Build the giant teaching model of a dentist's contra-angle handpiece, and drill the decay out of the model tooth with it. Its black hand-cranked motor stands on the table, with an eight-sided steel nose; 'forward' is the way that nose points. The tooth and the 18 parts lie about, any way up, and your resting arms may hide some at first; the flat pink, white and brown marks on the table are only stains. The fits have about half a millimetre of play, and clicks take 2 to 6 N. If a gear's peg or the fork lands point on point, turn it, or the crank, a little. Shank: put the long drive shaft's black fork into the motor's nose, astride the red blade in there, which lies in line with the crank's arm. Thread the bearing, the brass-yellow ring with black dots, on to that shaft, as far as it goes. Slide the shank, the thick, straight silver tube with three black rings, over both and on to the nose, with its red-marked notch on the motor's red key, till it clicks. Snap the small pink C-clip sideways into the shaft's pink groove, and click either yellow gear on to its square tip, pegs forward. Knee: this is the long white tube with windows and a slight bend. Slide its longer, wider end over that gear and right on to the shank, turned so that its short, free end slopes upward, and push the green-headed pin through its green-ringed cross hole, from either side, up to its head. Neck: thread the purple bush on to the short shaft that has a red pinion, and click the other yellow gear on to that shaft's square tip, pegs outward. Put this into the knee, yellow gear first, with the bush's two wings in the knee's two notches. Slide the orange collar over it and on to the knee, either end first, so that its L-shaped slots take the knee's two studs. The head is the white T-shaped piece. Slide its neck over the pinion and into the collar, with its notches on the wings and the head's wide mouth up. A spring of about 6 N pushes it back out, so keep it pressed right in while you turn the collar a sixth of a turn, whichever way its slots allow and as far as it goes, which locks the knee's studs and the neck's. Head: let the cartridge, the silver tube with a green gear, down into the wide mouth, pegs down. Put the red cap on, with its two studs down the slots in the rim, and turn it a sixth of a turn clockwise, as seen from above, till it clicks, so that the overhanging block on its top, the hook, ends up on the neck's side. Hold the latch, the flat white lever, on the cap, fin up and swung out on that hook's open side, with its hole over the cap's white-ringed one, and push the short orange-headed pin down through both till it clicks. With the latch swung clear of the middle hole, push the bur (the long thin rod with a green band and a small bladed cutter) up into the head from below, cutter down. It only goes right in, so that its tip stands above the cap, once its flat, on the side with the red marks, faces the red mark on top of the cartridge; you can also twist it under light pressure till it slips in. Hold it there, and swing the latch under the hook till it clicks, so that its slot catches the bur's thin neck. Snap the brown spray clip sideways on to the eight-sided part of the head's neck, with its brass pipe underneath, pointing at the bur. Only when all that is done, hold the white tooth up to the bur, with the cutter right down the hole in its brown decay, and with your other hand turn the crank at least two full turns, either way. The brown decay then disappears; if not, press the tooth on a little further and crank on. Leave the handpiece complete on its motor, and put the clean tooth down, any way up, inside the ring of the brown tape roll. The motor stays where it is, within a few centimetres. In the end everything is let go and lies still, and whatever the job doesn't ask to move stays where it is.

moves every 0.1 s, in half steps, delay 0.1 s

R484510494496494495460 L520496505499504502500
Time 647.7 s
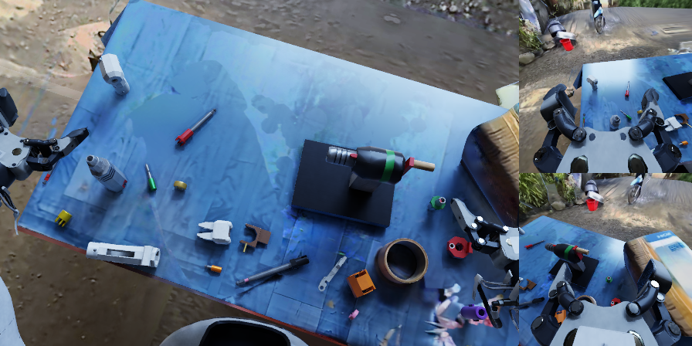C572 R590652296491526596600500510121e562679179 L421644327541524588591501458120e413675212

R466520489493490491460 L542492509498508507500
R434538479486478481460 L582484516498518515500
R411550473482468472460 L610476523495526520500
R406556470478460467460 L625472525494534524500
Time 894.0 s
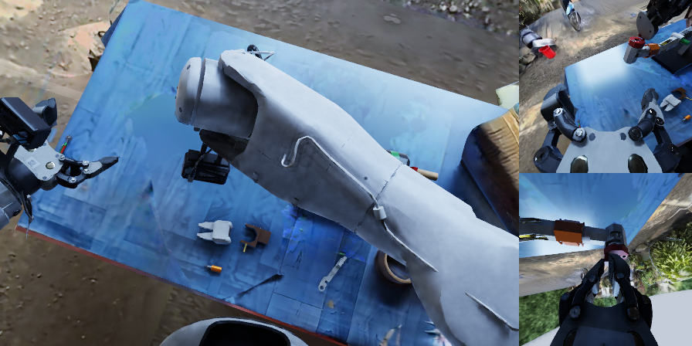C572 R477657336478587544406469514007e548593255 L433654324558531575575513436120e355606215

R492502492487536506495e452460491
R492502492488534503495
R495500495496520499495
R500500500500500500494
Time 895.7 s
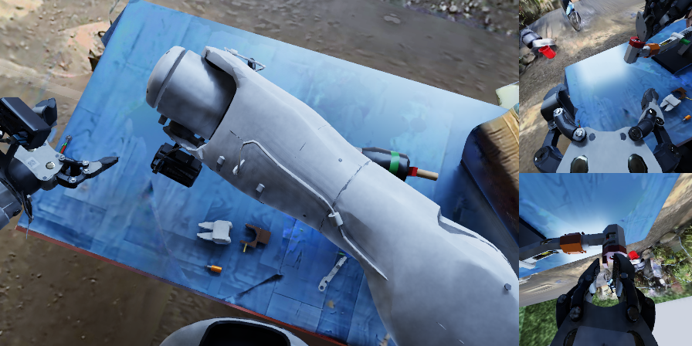C572 R476657335486590542413469538022e542588254 L433654324558531575575513436120e355606215

hold
R504492501503498503500
R506484500506498507500
R511466501514498513500
R510452499520496519500e564456482
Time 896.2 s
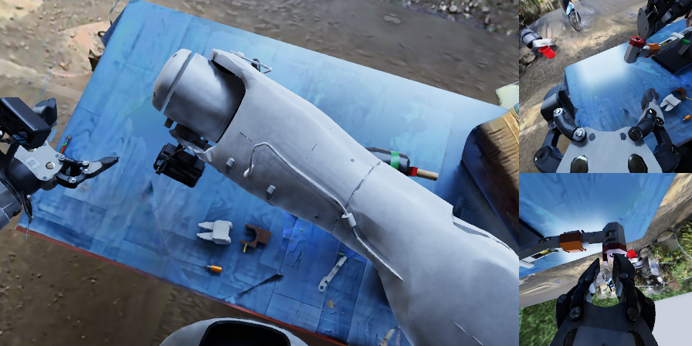C572 R477654335481586547414463535022e548586253 L433654324559531575575513436120e355606215

R525462485519498522524e578454476
R545476477516502518524
R563518451500512521515
R570546432490518524500
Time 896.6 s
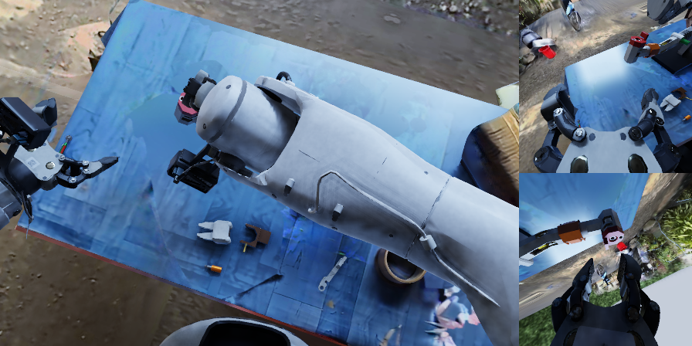C572 R484650331470577556423446533045e564583249 L433654324559531575575513436120e355606215

R574564423483524528500e601522469
R574566423480530531500e595528463
R577566426477536529500
R574564429473538530500
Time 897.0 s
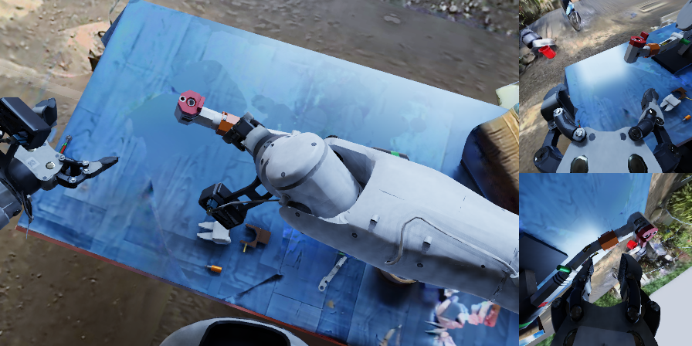C572 R498661316464577553445437555045e583588242 L433654324559531575575513436120e355606215

R568562431473542530500
R567560435473546530500
R564560432471548529500
R565558436470548527500
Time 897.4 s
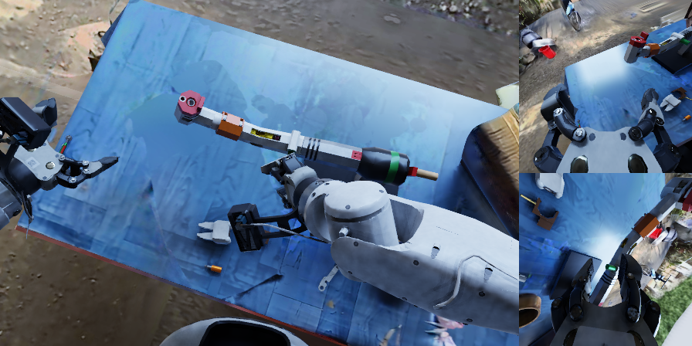C572 R511673304464579550481441579045e597597233 L433654324559531575575513436120e355606215

R561554437470548525500
R562554439469550523500
R561554437467550522500
R563556436466548520500
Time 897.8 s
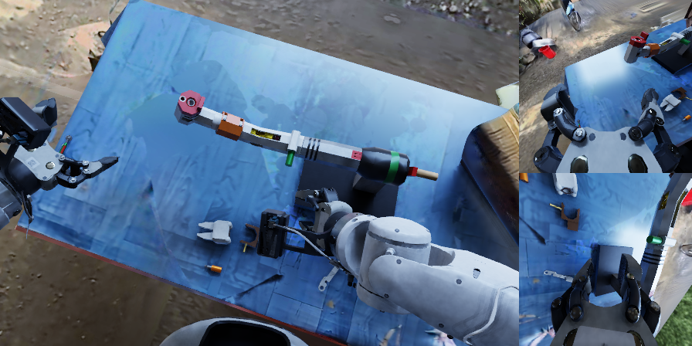C572 R523683292467583545521460589045e606604223 L433654324559531575575513436120e355606215

R565558436466548518500
R566560433464546519500
R568560431465542516500
R572560432467540516500
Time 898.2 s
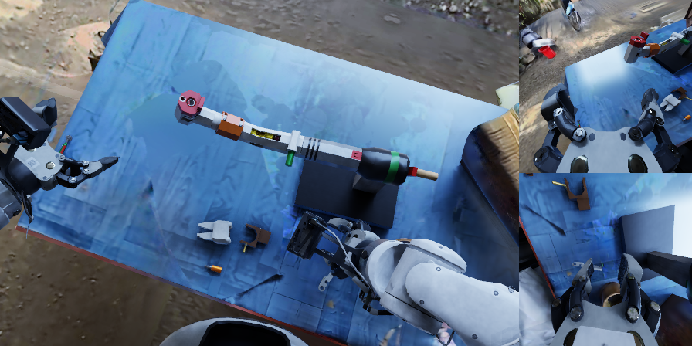C572 R536694279468589534553487584045e612609211 L433654324559531575575513436120e355606215

R555548445476528511500
R541536461483518507500
R520516482492508502500
R511508495
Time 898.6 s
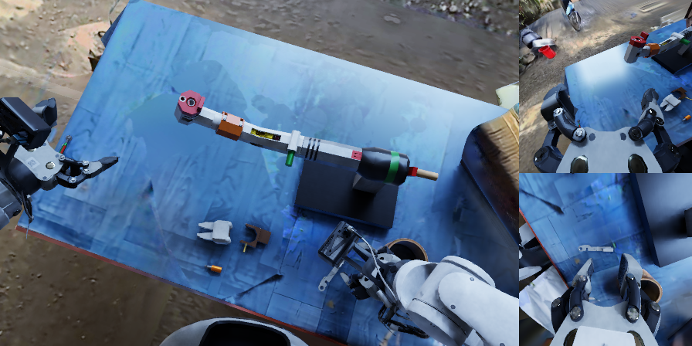C572 R544701271468591527565501576045e615611203 L433654324559531575575513436120e355606215

R502502499
hold
R498510501503500503500
R497518503506500507500
R495532504507498509500
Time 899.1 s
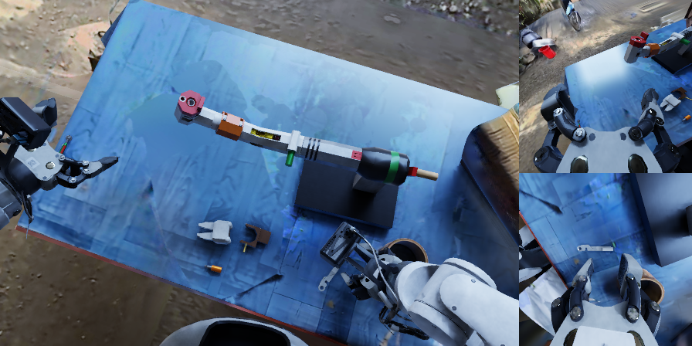C572 R543702272465589529565500576045e615612203 L433654324559531575575513436120e355606215

R491542507507498509500
R491542505504500505500
R491538505
R493526504
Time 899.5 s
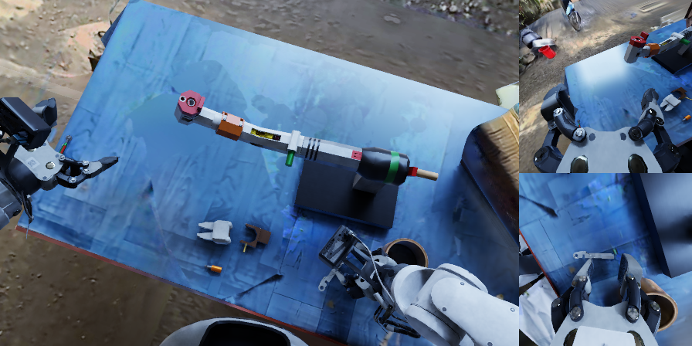C572 R541709273461586532565500576045e615614204 L433654324559531575575513436120e355606215

R497518503
R499510502
R501506502
R502504499500500500460
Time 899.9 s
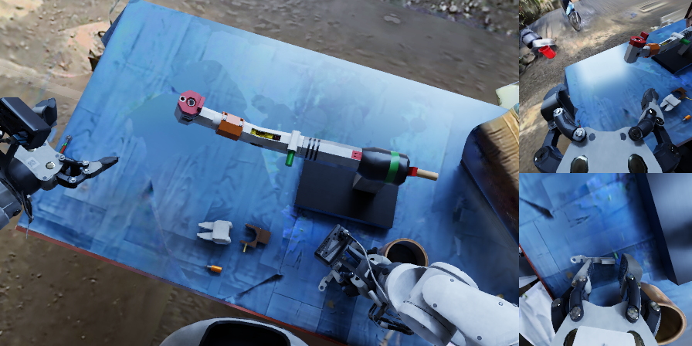C572 R541711274461587532564500576045e614615207 L433654324559531575575513436120e355606215

R502502499500500500460
R502502499500500500467
R502502499500500500477
R502502499500500500477
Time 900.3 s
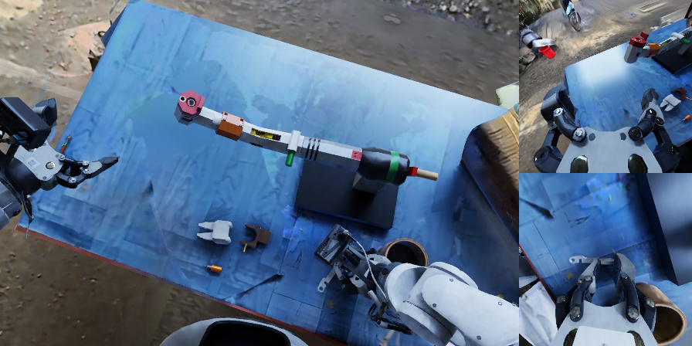C572 R540711274461586532564501577024e614615207 L433654324559531575575513436120e355606216

R502502499500500500477
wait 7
R502490499 L517512501500500500460
R502478499 L534526503500500500460
R509442495501502502490 L569554495498500499460
R511408495502502508490 L592572489498500499460
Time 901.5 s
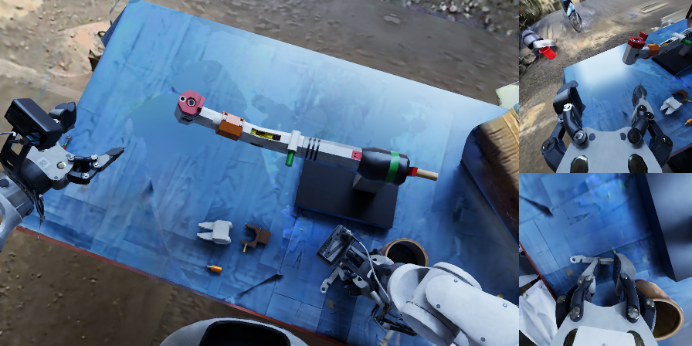C572 R542707272462587531565502576023e615614203 L439658325557530576577514437078e357604224

R504382520506506513490 L598580470489490497460
R492374538507508517490 L587576461482476495469
R464380564507508517490 L576564452474460491484
R446394582506508515490 L565552450469450486494e563562590
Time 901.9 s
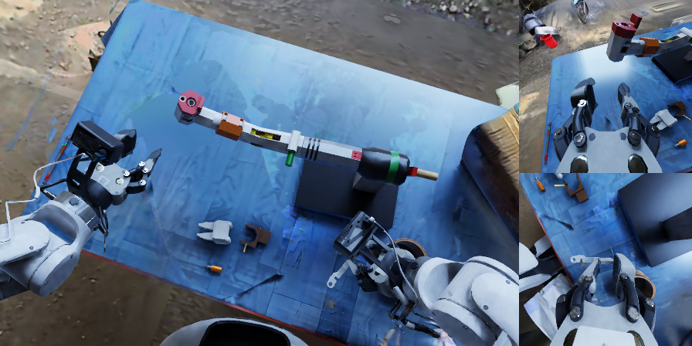C572 R541686278455582534569508572023e616610199 L454672321542536583589504454035e366604246

R429410595506504513490 L561542450468448484500e583552597
R424422598505504511490 L555538451468444482500
R418432600505504509490 L547536452467436486500e635522610
R414436599505504509490 L545540446461424488500e646548598
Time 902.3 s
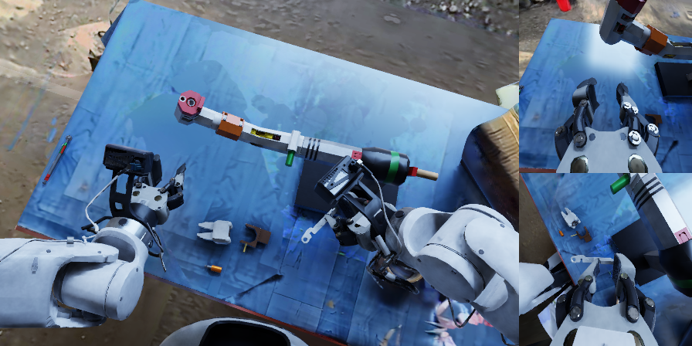C572 R527671296450578538572512569023e610605215 L463678314522548585598486482034e380610261

R412440600503502510490 L546546433455414488500e723446622
R410446600502502508490 L548554420449404487500e775382614
R408450601502502508490 L540548412446394492500e769386590
R407452597502502508490 L523540411447384496500e746404562
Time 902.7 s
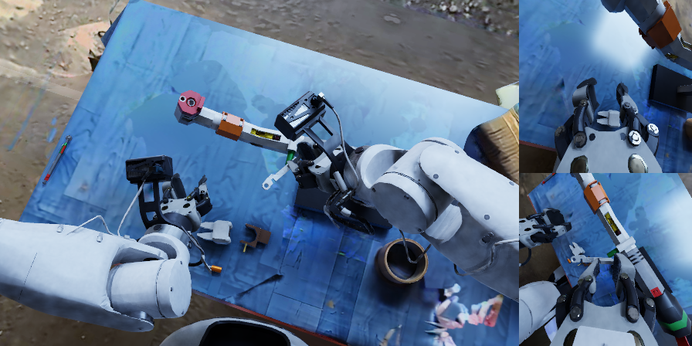C572 R511661317447575540573515567023e597601234 L472686307506565575595474514034e400607273

R407454599502502506490 L518536401448380498500e714432535
R405456597502500506490 L524532393449380496500e678460518
R405458597 L538532385452388493500e639486507
R407462597501502504490 L551532388457400487500e600508501
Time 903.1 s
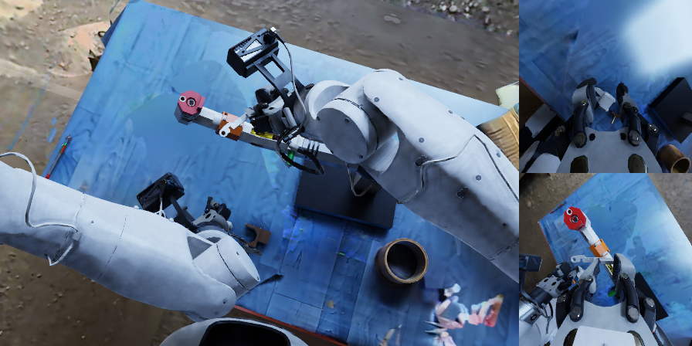C572 R494653337446573541573517566023e578601248 L474694292471584545568485572034e424601279

R421478574 L556534397465424485500e562526497
R437496551 L546536412473444487500
R465510524 L529530432481462491500
R479512508 L523522448488476493500
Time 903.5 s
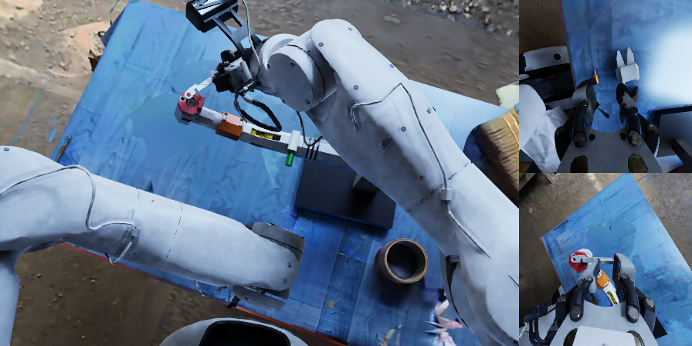C572 R482652348446573542574517566023e561602255 L483700273466593512528498596034e435605279

R490506501 L511512474495490497500
R493500498 L506504490
R493496498
R493496498
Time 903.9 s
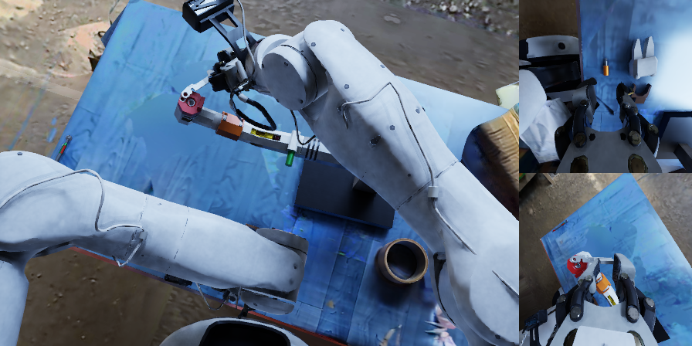C572 R482653349445572542574518565023e559603256 L484702270467594509524500597034e436608278

R493496498
R493496498
R493496498
R493496498
R495496497
R498496499
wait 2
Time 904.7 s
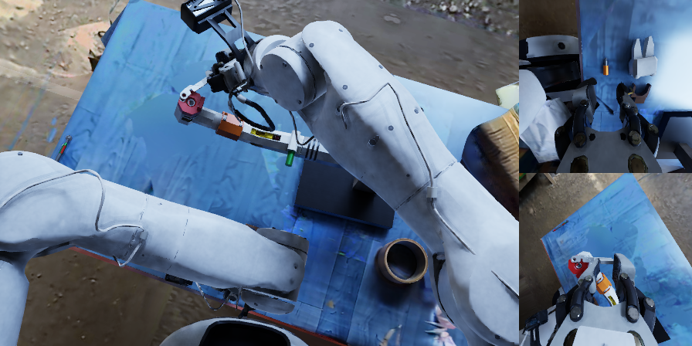C572 R481653348445572542573518566023e559603256 L484702269467594509524500597034e436608278

hold
L496508501
L494516502
L488532503
L484542502
L482540503
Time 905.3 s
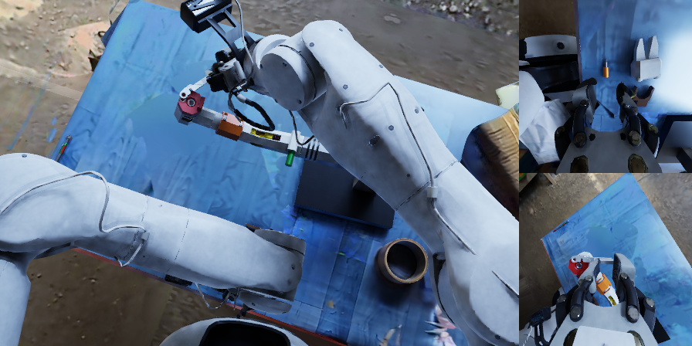C572 R481653348445572542573518566023e559603256 L483707269467594509524500597034e435610278

L485536504
L488526503e489522499
L490518503e489520499
L494508502
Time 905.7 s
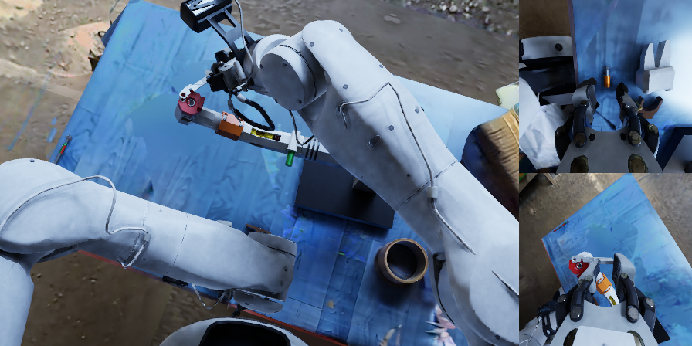C572 R481653348445572542573518566023e559603256 L481712270467594508524500597034e435613278

L499502502
L499500502500500500467
L499500502500500500467
L499500502500500500479
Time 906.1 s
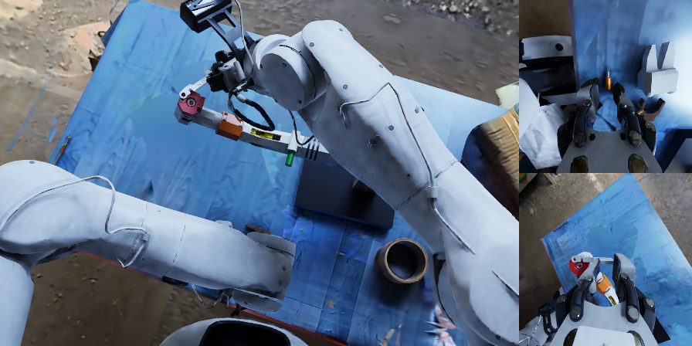C572 R481653348445572542573518566023e559603256 L481712270467594508524500597010e434614278

L499500502500500500492
L499500502500500500492
L499500502500500500492
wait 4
L500490500
L500478500
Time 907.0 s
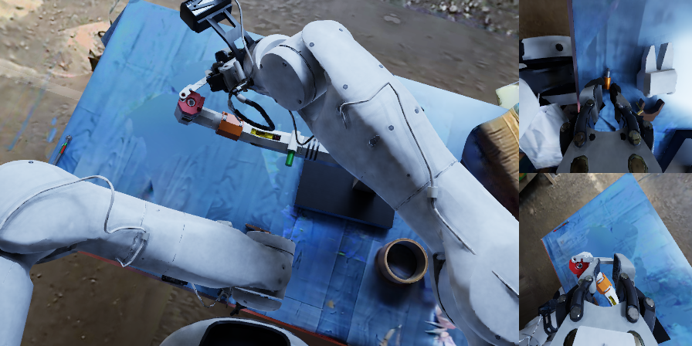C572 R481653348445572542573518566023e559603256 L481712270467594508524500597010e432613278

L498450515500498492492
L495428533500498485492
L490412561503496474492
L490406574504492463492
